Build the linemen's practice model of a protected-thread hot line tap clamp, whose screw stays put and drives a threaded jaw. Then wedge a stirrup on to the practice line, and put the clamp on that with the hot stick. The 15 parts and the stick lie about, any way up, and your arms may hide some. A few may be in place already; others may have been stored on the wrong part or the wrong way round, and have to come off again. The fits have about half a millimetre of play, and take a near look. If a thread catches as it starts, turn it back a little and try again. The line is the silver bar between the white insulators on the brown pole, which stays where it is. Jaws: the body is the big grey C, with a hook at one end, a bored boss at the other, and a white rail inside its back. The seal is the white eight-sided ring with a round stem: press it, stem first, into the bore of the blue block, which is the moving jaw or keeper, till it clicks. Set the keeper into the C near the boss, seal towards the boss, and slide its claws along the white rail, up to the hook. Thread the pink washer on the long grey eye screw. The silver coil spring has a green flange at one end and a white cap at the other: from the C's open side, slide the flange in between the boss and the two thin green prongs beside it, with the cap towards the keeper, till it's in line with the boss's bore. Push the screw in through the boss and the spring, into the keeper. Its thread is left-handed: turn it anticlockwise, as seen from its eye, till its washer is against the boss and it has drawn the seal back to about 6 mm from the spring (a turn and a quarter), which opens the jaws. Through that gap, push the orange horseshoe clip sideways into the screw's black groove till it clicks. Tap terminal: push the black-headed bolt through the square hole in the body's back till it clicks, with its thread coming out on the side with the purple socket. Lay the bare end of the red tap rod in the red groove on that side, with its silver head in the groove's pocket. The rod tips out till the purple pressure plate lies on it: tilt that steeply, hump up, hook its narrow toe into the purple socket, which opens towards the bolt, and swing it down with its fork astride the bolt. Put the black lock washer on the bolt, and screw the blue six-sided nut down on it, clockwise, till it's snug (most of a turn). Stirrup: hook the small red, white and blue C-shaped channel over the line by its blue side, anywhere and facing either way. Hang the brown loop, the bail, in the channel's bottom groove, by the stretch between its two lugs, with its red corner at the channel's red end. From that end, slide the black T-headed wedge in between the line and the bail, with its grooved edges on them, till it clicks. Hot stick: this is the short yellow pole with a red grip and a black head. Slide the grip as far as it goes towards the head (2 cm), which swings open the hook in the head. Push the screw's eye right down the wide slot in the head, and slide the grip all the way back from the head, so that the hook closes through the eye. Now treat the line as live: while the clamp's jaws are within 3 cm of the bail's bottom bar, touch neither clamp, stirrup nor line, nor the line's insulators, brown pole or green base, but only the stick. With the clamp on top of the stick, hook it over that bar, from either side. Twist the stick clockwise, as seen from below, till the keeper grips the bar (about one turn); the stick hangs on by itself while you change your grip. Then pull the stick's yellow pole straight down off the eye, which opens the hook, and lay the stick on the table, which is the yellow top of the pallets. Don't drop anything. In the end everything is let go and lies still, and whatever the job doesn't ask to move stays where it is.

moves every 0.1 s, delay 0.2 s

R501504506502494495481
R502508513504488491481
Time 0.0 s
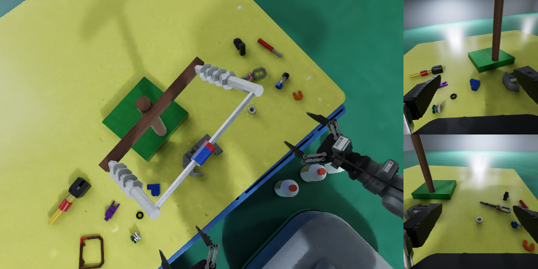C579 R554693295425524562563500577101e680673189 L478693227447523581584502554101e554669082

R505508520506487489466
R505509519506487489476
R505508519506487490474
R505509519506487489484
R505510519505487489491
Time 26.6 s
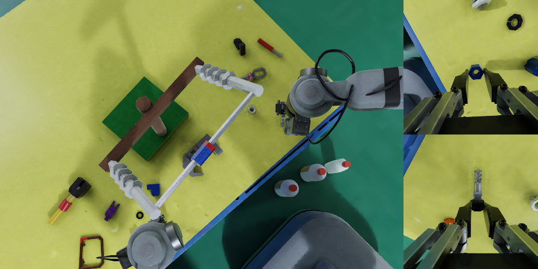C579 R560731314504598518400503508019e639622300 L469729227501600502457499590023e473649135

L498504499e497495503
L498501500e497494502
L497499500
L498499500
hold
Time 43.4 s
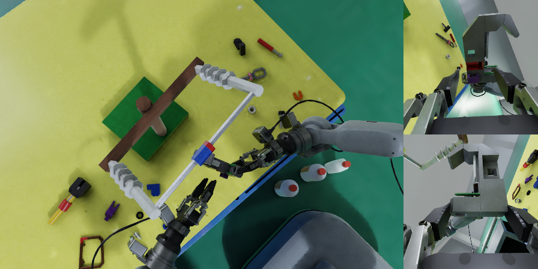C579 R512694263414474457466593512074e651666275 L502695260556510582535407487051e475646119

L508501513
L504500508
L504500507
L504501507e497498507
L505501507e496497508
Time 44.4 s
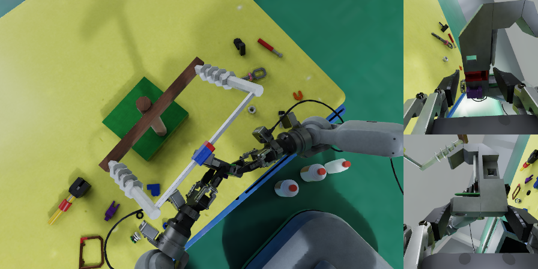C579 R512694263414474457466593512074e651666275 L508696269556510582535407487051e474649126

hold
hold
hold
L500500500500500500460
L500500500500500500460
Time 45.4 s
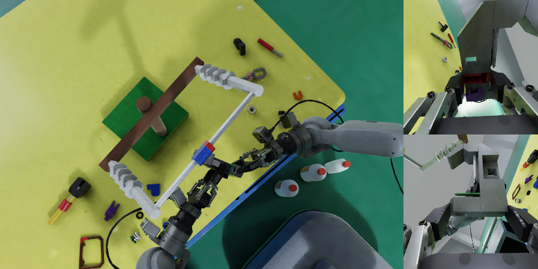C579 R512694263414474457466593512074e651666275 L508696270556510582535407487034e474649127

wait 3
R500500500500499500514
R500500500500499500512
R499500500500500500509
R499502500
R500503500
R500503500
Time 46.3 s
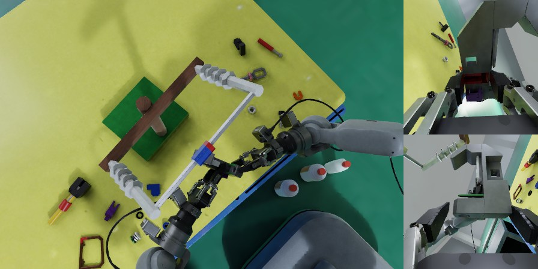C579 R512693264414473456465593511084e651666275 L508697270556510582535407487034e474649127

R500503500
R500503500
R500503500
R500502500
hold
R508503504
R514505507
R516507508
R509506505
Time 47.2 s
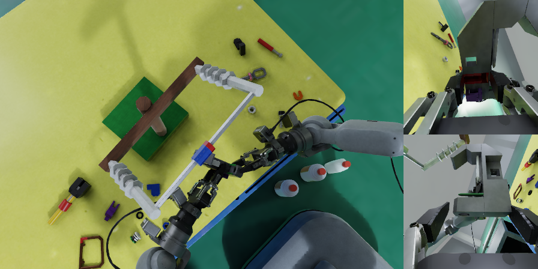C579 R514693264414473456465593511084e652666275 L509697270556510582535407487034e474649127

R507505504
R508504503
R509505504
R509505503
R508505503
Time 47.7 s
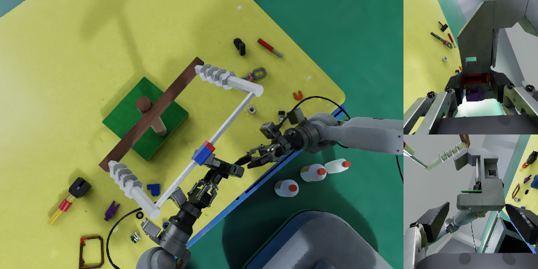C579 R518694267414473457465593511084e654665275 L509697270556510582535407487034e474649127

R508505503
R507505503
R505504502
R502503501
R502503500
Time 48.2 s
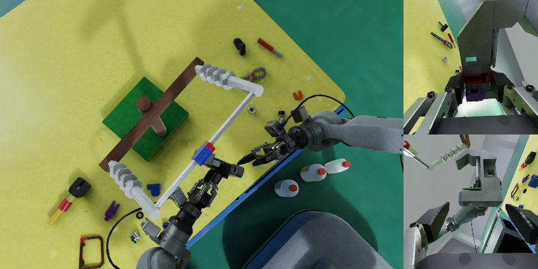C579 R521695268414473457465593511084e656664276 L509697270556510582535407487034e474649127

R502503500
R501503500
R501503500
R501502499
R501502499
R501502499
R501502499
R501502499
R501502499
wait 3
R518489499
R535477498
R542471499
R541468496
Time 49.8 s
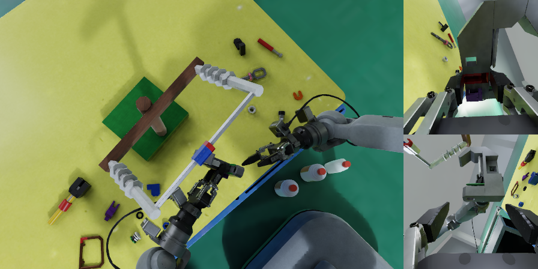C579 R527694268414474456466593511084e659661276 L509697270556510582535407487034e474649127

R524480496
R506492498
R498496499
R498498500
R498498500
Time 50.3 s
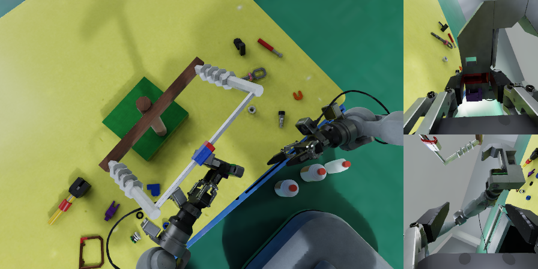C579 R540685267414474456466593512084e672650276 L509697270556510582535407487034e474649127

R498498500
R499498501
R499498501
R499498501
R499498501
R499498501
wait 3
L501501500502501508490
L502503500505502515490
L503501501507503516490
L506502500506504516490
L506503500506504516490
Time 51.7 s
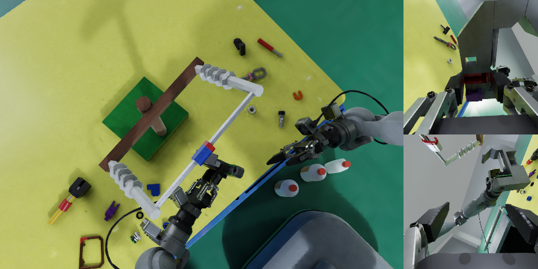C579 R539685267414474456466593511084e672651276 L508698270555514582548414482034e474648127

L505502501506504516490
L505503500506505516490
L505503500506505516490
L505503500506505516490
L505503500506505516490
